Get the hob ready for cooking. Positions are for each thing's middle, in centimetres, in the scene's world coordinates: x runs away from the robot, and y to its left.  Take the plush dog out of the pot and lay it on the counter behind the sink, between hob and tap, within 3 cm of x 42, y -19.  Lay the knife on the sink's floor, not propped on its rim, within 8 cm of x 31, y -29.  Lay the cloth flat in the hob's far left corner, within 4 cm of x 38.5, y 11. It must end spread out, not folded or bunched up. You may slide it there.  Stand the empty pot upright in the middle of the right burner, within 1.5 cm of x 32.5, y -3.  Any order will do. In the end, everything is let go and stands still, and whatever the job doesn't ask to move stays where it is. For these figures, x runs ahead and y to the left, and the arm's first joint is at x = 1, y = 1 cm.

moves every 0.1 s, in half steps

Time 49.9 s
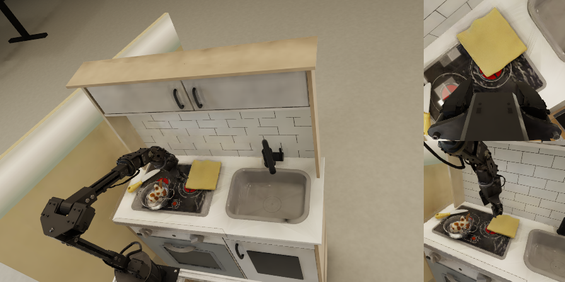C546 R422686398516595527436489576056

R488502498
R474506498
R448514495499502504500
R427522488495504507500
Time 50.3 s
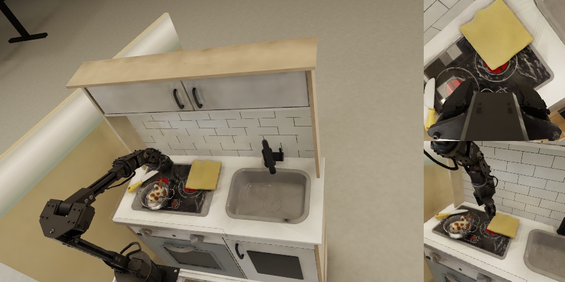C546 R415688397514596526439488578056

R407532487490508517494
R393542485487512524494
R403544489489510521494
R416544493490504513500
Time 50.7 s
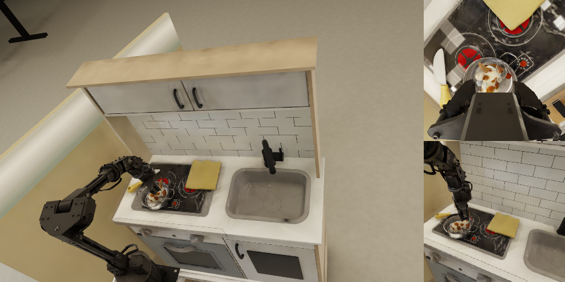C546 R397694396503598519447486583049

R448534497495502505500
R472528496
R488518496
R494512497
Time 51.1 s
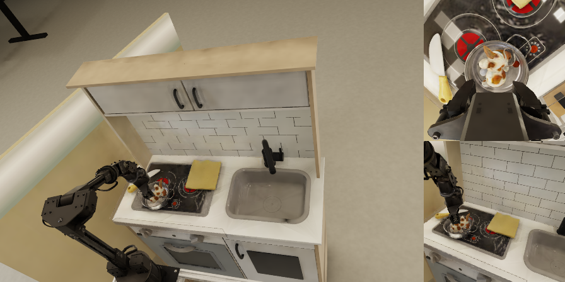C546 R391698395501599516447487584048

R498506500
R498506498
R498504500
R498504500
R498504500
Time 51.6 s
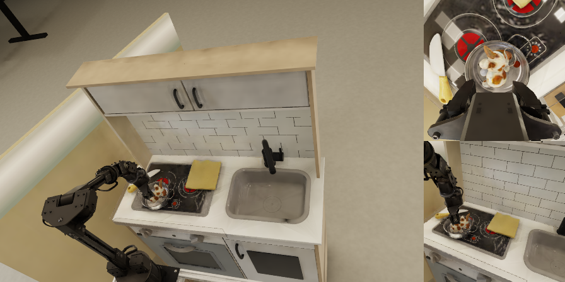C546 R391698395501599517447486584048

R498504498
hold
hold
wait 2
R502512502500496498500
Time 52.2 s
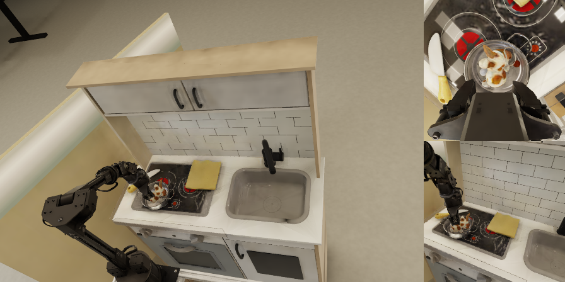C546 R391699395501598517447486584048

R506524503500492498500
R508542503498492500500
R507552507
R506544503
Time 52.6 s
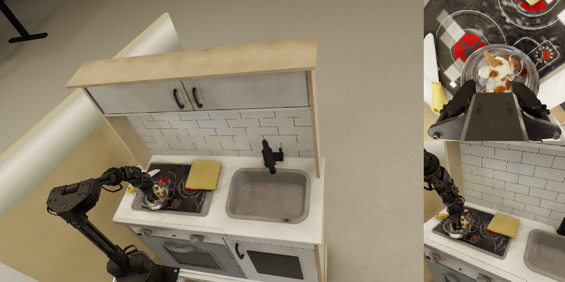C546 R391707397500598518445485582048

R506532501496502499500
R504514501498502500460
R506504499500500498460
R506500501500500498464
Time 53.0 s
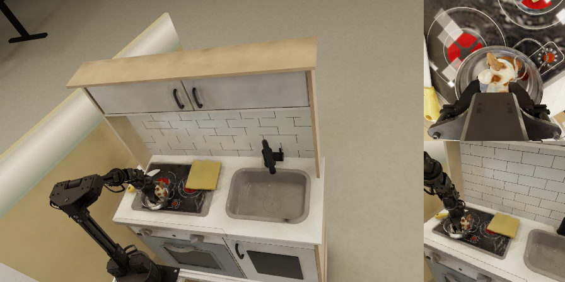C546 R391710397501599517445486582035

R504500501500500500465
R504500499500502500465
R499484504
R497470506502500500490
R494452503504498501490
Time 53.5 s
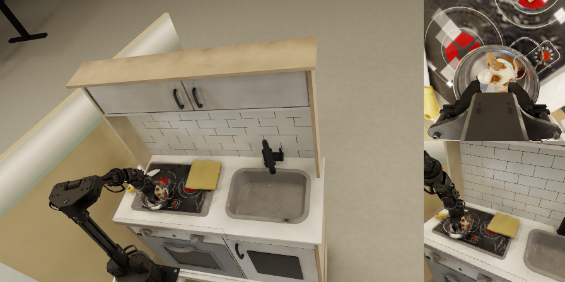C546 R392708396501599515445488583034

R492438499
R494448499
R495460505
R495476503
